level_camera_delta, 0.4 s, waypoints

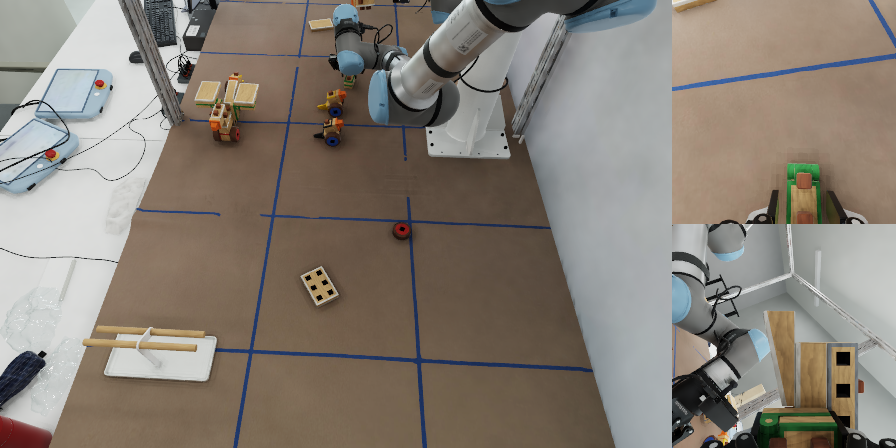R 168 691 1464, -76 -22 -61, -10 -89 44, 64. L 49 964 1352, 8 92 38, 97 1 -23, 45. Camera 1007, 0 82 58, 100 0 0

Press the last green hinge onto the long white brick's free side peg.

R500500500500500500460 L502523510500500500501
